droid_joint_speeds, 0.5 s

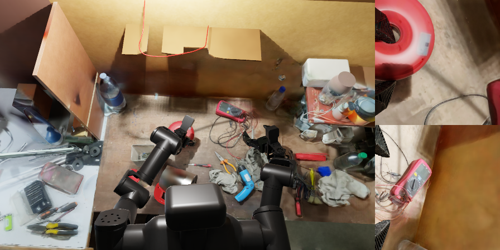R joints 7 -7 -19 -116 10 46 41, 486 -333 182, 79 22 -57, 26 -96 -1, 95. L joints -32 2 -39 -68 19 65 0, 495 -11 17, 33 -26 -91, -57 -82 2, 61. Camera 39 19 1462, 34 -2 -94, -4 -100 1

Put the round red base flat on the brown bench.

[0.00, 0.00, 0.00, 0.00, 0.00, 0.00, 0.00, 0.00, -0.06, 0.05, -0.11, 0.05, 0.20, -0.07, 0.11, 0.80]
